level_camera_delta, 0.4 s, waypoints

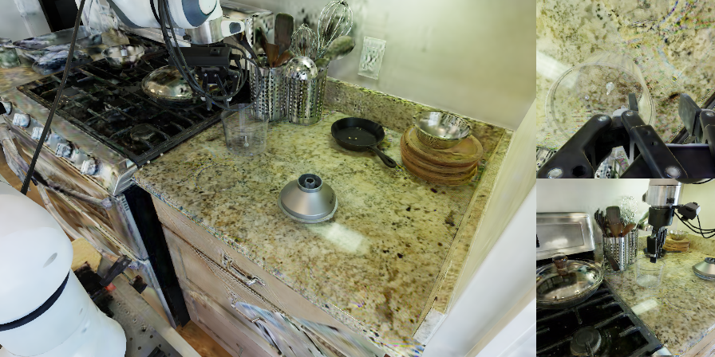R -130 409 767, 5 100 2, -99 5 14, 43. Camera 560, 0 65 76, 100 0 0

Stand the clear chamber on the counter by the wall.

R498521538497494497501
